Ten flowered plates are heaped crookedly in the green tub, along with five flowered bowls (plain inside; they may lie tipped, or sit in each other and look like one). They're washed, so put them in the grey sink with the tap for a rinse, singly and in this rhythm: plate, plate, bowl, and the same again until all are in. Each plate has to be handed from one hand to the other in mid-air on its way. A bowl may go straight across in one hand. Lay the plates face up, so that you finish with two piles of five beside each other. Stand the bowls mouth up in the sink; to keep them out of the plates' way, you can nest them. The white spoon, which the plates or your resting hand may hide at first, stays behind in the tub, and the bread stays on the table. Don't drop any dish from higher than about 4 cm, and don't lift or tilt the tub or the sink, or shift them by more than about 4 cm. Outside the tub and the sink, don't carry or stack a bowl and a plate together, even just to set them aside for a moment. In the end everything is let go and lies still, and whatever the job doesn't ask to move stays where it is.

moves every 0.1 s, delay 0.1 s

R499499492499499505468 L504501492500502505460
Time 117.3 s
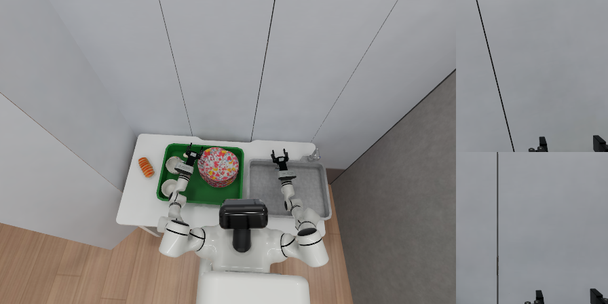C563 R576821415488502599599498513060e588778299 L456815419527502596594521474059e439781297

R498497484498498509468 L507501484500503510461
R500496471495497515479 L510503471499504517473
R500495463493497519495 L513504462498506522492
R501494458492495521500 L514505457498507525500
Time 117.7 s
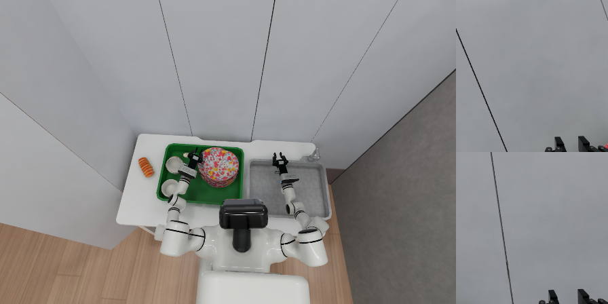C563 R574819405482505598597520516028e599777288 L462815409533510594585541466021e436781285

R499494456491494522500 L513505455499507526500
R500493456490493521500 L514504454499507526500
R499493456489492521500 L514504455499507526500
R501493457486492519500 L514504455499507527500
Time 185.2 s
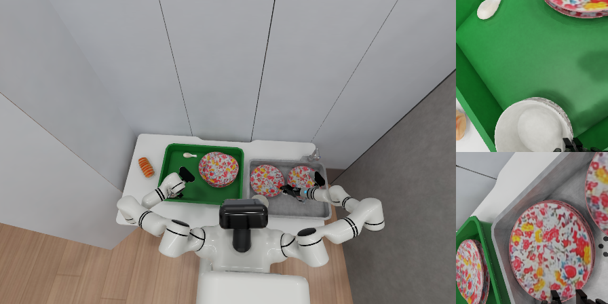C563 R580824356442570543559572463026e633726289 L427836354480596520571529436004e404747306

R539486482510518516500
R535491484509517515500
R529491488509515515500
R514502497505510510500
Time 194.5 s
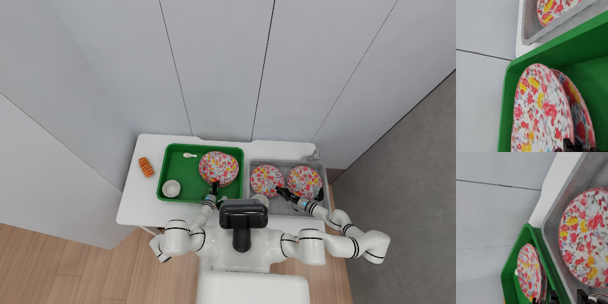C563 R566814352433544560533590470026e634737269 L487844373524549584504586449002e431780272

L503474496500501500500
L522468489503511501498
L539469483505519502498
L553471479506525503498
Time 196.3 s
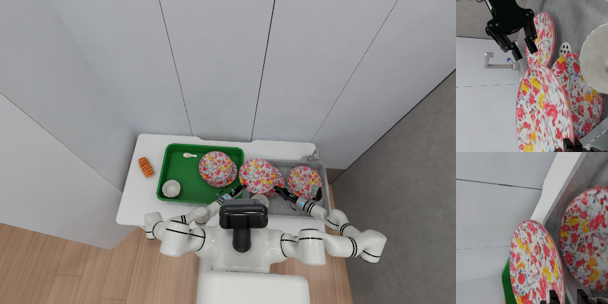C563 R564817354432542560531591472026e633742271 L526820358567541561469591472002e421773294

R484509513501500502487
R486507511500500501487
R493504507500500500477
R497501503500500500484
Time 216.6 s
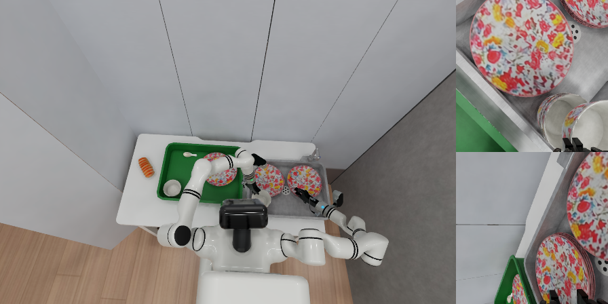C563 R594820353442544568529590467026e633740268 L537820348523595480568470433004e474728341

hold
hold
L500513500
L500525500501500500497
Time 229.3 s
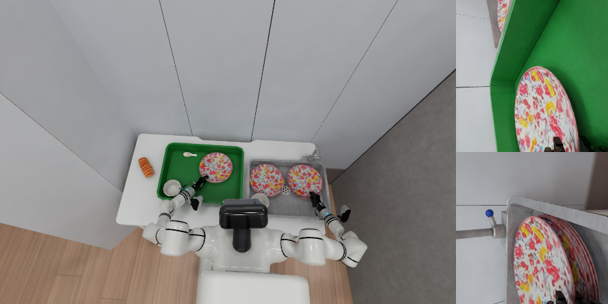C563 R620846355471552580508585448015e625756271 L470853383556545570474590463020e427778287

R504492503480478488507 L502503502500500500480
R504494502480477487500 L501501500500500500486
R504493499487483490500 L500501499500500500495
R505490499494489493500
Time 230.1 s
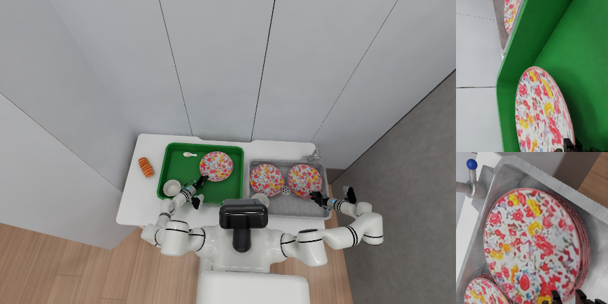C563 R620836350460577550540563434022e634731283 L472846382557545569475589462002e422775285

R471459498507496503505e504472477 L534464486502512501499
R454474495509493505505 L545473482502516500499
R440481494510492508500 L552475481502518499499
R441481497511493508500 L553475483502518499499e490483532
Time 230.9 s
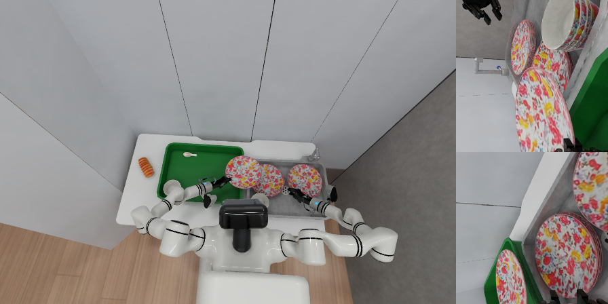C563 R577812350437550559536587465026e636729270 L511824368582542539464591479002e413763302

R462500503505497505500 L536482489502512500499
R476511507502499502500 L525487492501509500499e507489524
R489510505 L512494496501504500499
R496505501 L504497500
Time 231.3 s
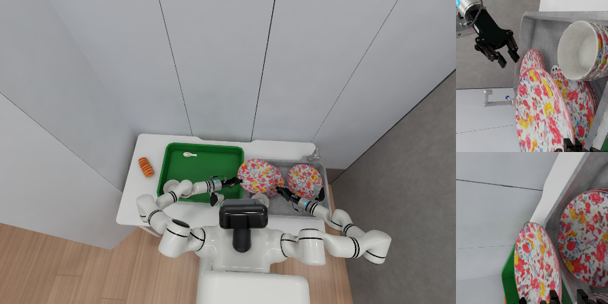C563 R566813352433543560532590471026e634736269 L522819365587541528462591485002e415760310

R501503499
R501503499
R501503498
R501503498
R501503499
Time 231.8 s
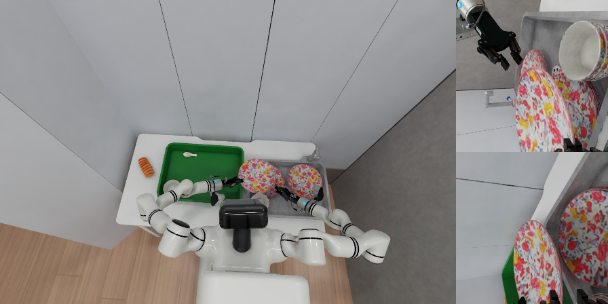C563 R566813352433544560533590471026e634737270 L522819365587541529462591485002e415760311

hold
hold
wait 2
R494502505
R488504510498500499500
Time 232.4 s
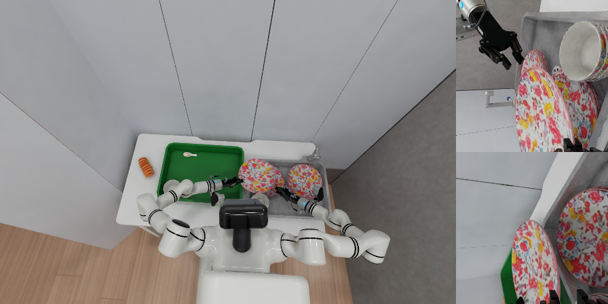C563 R566814352433545560533589470026e634738271 L522819365587541529462591485002e415760311

R483505513
R481505515
R484506512499499501487
R488506510499500501487
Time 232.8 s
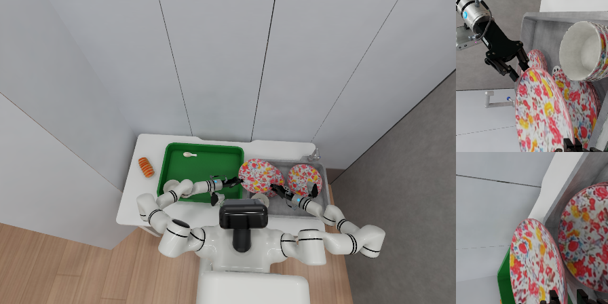C563 R559817357433546558534589468023e633741275 L522819365587541529462591485002e415759311

R494503506500500500477
R497501502500500500484
R499500501500500500494
hold
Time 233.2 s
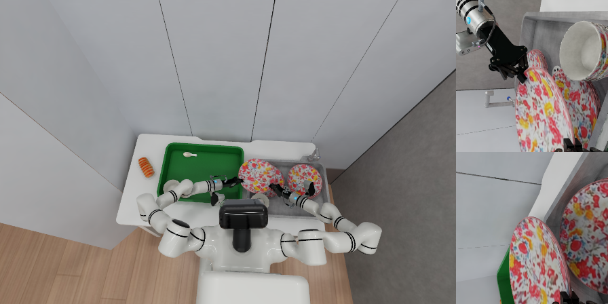C563 R557818359433546558534589468002e632743278 L522819365587541529462591485002e415759311

L500500500500501500523
L500500500500501500523
L489494497500500500517
L478490494
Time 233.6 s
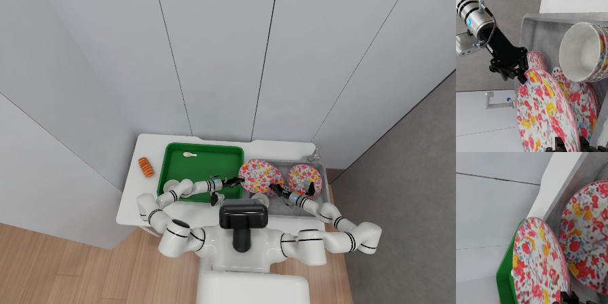C563 R558818359434547558534588468002e632743278 L521818364587541528462591486023e414756312

R507499508500502500498 L460496496497505508500
R515500515500505500498 L448501499495510516500
R528510513500508499498 L441505508496512524500
R535522507499511498498 L440510510495512529500e510426541
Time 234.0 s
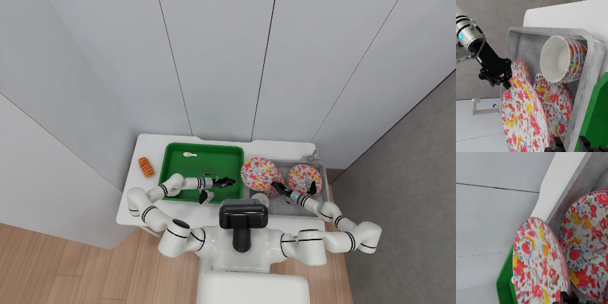C563 R563819363437547562533588466002e632745276 L503819362580558514444581483023e409740317

R530534493499510498498 L440510514497508531500e518431535
R520537483499508499498 L441507516498502530500
R509532487499504501498 L442508513497499529500
R504524498 L442508513497497529500
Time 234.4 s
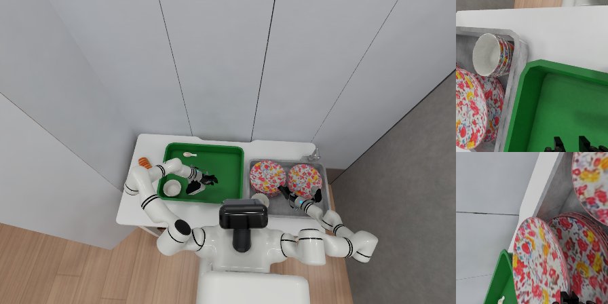C563 R573833360446549568531587461002e629751271 L477825364548588504415548479023e415718328

R499512502 L443508513497496530500
R498503501 L443509512496496530500
R498498501 L443510510494495529500
L444510509493493529500
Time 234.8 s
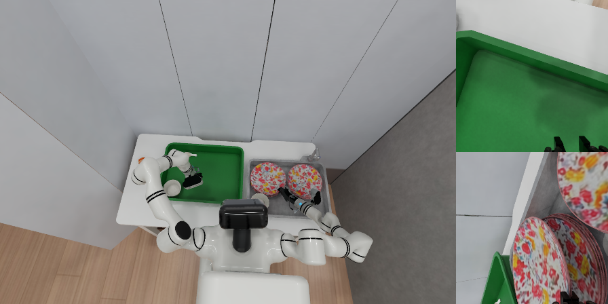C563 R573836360446549568530587462002e627755271 L456828368512599500405512470023e424712334

L448512507492493527500
L451515505492493525500
L469520502495493515500
L487524498497495506500
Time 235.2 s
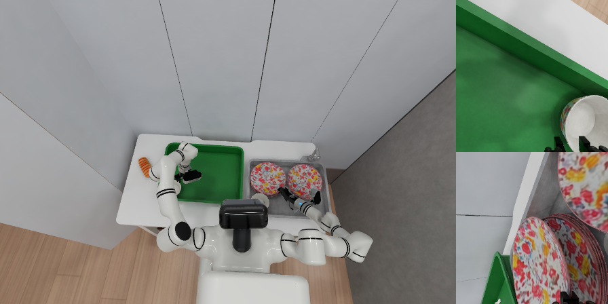C563 R573836360446549568530587462002e627755271 L434834371476596488413473460023e436723340

L494515496498497502500
L497505497e497508498
Le496503498
L498501499
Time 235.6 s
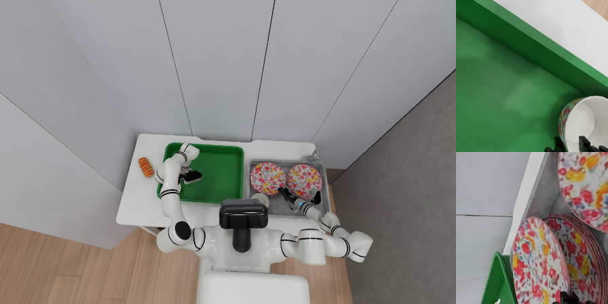C563 R573836360446549568530587462002e627755271 L432838370475596486414471459023e438729340

hold
hold
hold
hold
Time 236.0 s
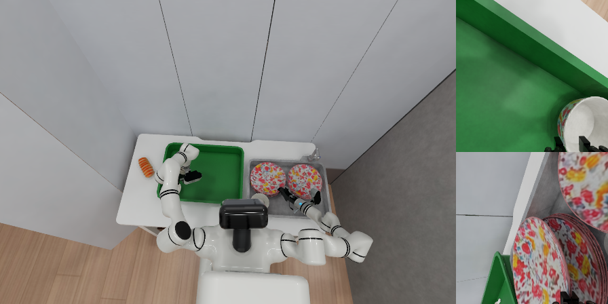C563 R573836360446549568530587462002e627756271 L432838370474596486414471458023e438730340

hold
R500508502501500501498 L499506499
R500515503503500502498 L497511498500500499500
R500520503503501501498 L497515497
R499519502 L496515498501500499500
R499514501 L497515498e492517494
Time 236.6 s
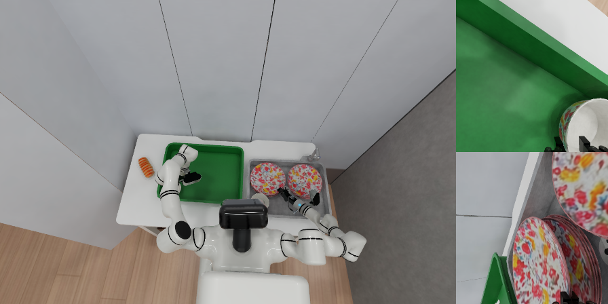C563 R573843361445545570529589465002e623761273 L431843369476596487414472458023e437734339

R499511501500500501498 L496514497500500499500e492518493
R499504500499498500514 L498510495499499499477
R499498500497497498512 L499503498500500500477
R500495501491489491517 L500500500500500500488
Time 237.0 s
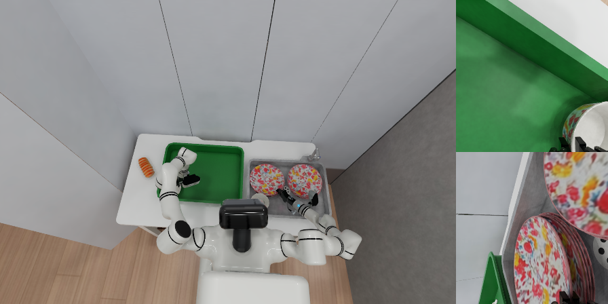C563 R573844361444547568530588464012e623759279 L430847368476596487413473458004e436738338

R499496500485482485510 Le496507497
R504492505486479480507 Le496508496
R505494505488479479500 L499501498
R507492505494485484500
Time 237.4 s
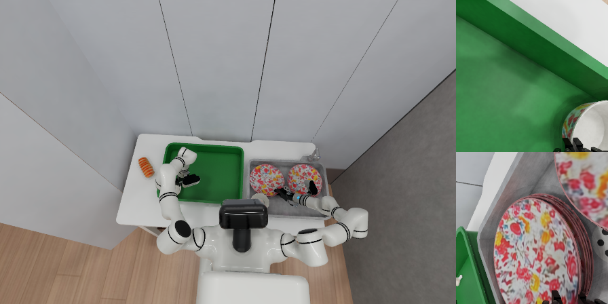C563 R572845358443573538559568456022e628742295 L430847368476596487413473458004e435739337

R507490503498490490500
R511487491499496495500 L500487501
R514481487e512483482 L500474501
R520471488503504503505e518484465 L515464500501492500496
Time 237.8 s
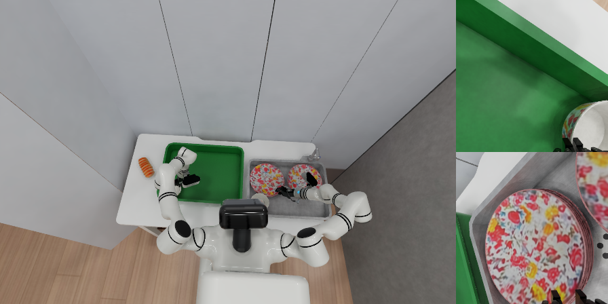C563 R574838356446578532567563461022e629731300 L430843367476596485413472458004e435736338

R524463490505507506505 L532462498501484500496
R534473489509514511500 L549469496501479499496
R541486487513518515500 L556475495501474500496
R545489479510520517500 L561479492500473500496
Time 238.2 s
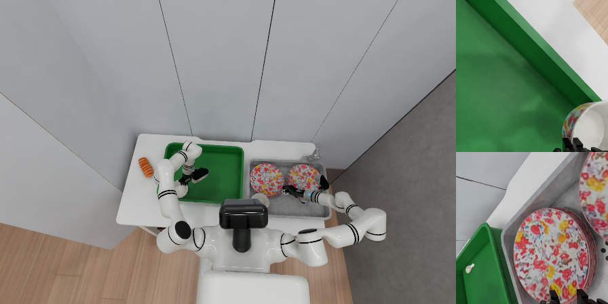C563 R585824355440562551551579465026e634730282 L447831364482596479433472431004e438729340

R539477481510519518500 L562480492500473500496
R522488494507513512500 L561482491500474500496
R507508502503507506500 L561483490500474500496
R498507505502503502500 L561484490500473500496
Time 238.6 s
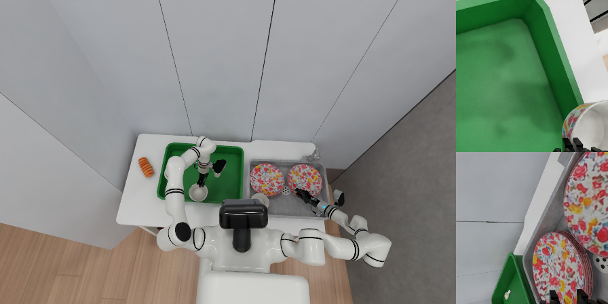C563 R594819352441544567530590467026e634738266 L472824359492596472469471410004e449728343

R501503502 L561485490500473499496
R503502500 L561487489500474499496
R503502500 L561489490500474499496e524491500
R503502500 L562491489500473499496e524490499
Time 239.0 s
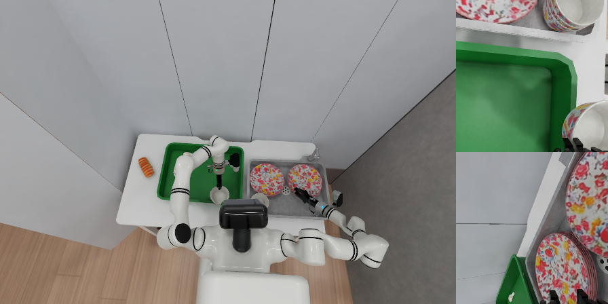C563 R593820353441544568529590467026e633741266 L497819354504595470510470405004e458726343

R503502500 L561491491501473500496
R502502500 L561492489501474499496
L562493488501475499496
L559493489500476499496
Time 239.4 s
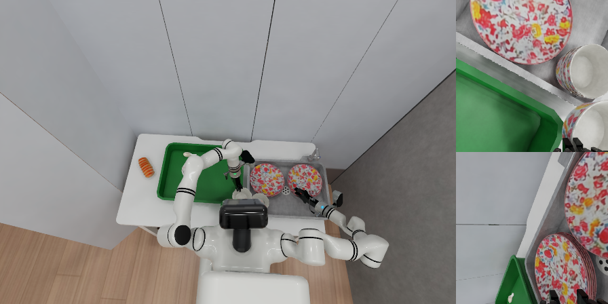C563 R593820353442544569529590467026e633741266 L521817351515596475551471419004e468723342

L557493489500477499496
L539502493501486499496
L524510495501494498496
L510508499
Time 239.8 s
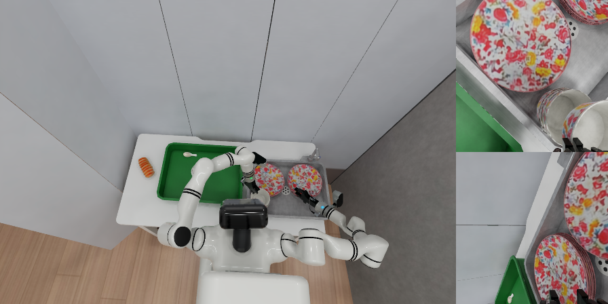C563 R594820353442544569529590467026e633741266 L536818348521595479568470433004e475723341

L505501501
L502498502
L502498501
L502498501
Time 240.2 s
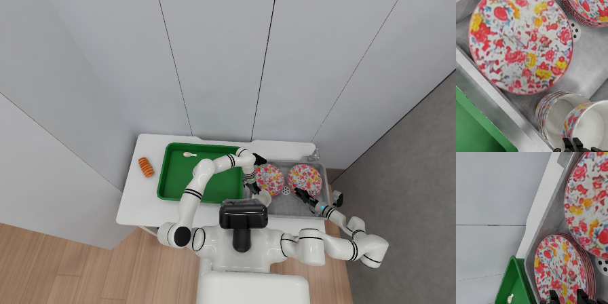C563 R594820353442544569529590467026e633741266 L537819347521595479569470434004e476724340

L502497502
L502498500
hold
hold
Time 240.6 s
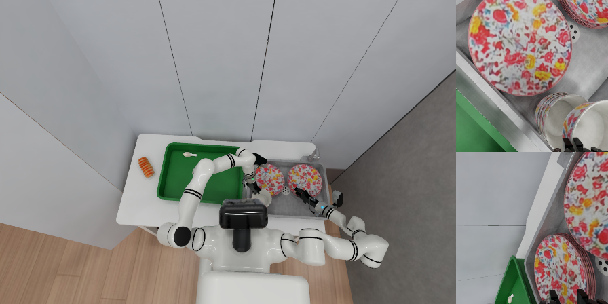C563 R594820353442544569529590467026e633741266 L538819348522595479569470434004e476725340

hold
L500512500501500500496
L499525500502500499496
L498529499
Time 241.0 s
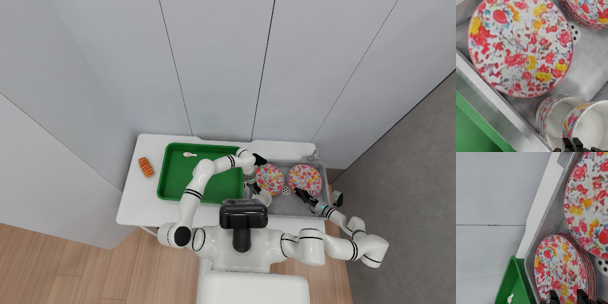C563 R594820353442544569529590467026e633741266 L538822348522596480569470434004e476726340

L499528498
L500522499
L500518499
L500509501501500499514
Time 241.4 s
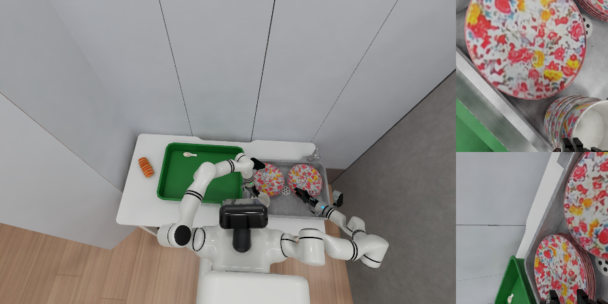C563 R594820353442544569529590467026e633741266 L538832348523595481568470433004e476732339

L500503500501500499514
L499498501500500500511
L499498503
L498487504
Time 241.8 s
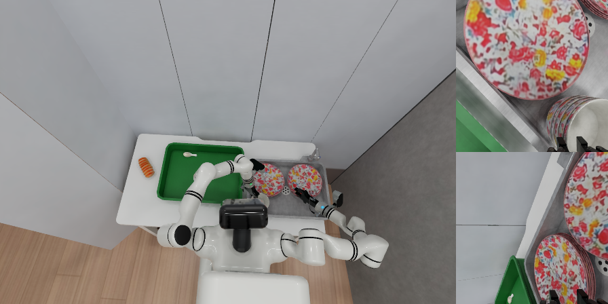C563 R594820353442544569529590467026e633741266 L537833348523595481569470434017e476733339

L496477504
L495466506
L495461507
L498466506
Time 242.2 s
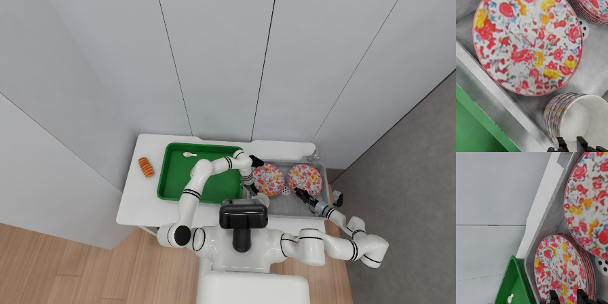C563 R594820353442544569529590467026e633741266 L535821349523595481569470434017e473726341

L498474504
L499486501
L500494501
L500499501
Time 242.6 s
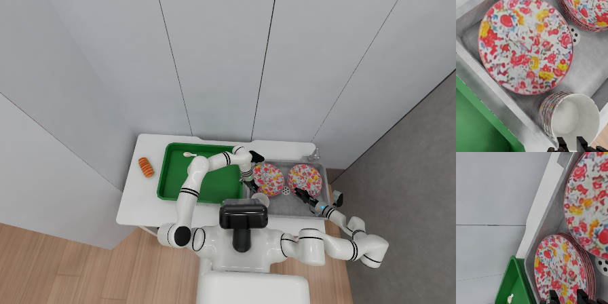C563 R594820353442544569529590467026e633741266 L535815350523595481569470433017e471721342

hold
hold
hold
hold
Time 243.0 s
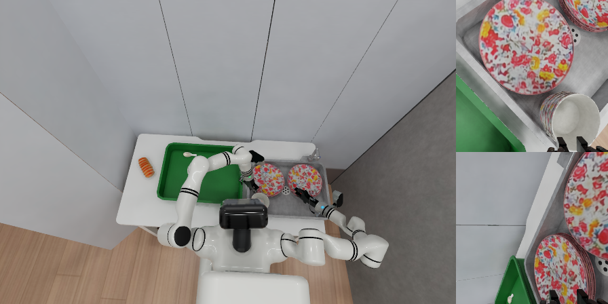C563 R594820353442544569529590467026e633741266 L535815350523595481569470434017e471721342

hold
hold
hold
hold
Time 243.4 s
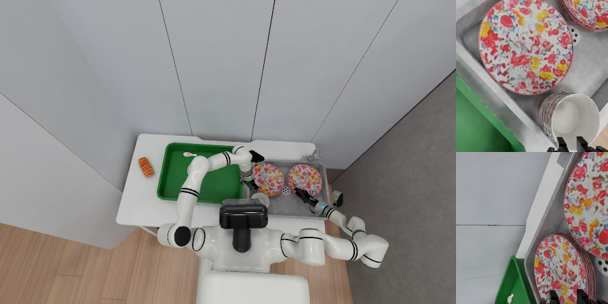C563 R594820353442544569529590467026e633741266 L535815350523595481568470433017e471721342

hold
hold
hold
hold
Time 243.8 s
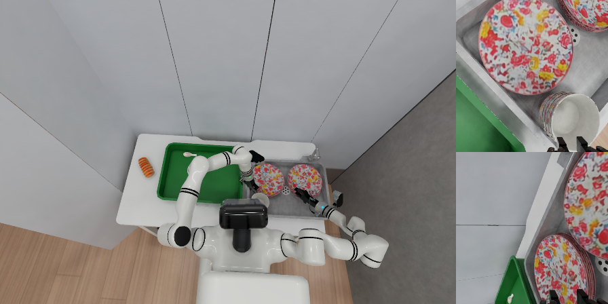C563 R594820353442544569529590467026e633741266 L535815350523595481568470433017e471721342

hold
hold
hold
hold
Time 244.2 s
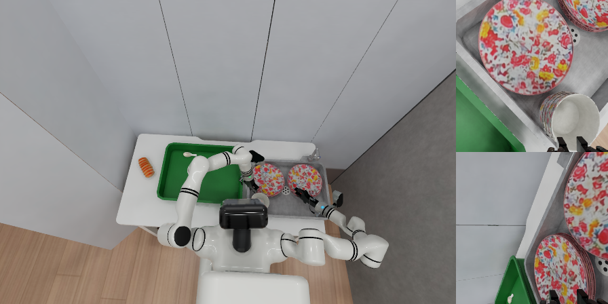C563 R594820353442544569529590467026e633741266 L535815350523595481568470433017e471721342

done
